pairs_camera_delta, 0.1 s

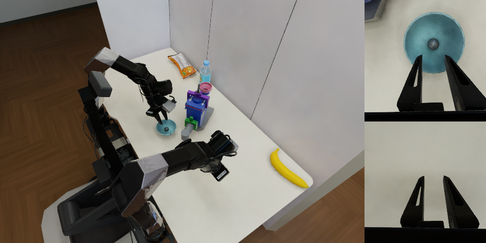R 137 169 779, 44 32 84, 55 64 -53, 29. L -89 -7 992, 30 76 57, -60 62 -51, 33. Camera 831, 0 -64 -77

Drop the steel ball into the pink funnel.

R: position x=+0 y=+0 z=+0 grip=+1 | L: position x=+0 y=+8 z=+5 rotation rx=+1.0 ry=-0.5 rz=+1.0 grip=+1
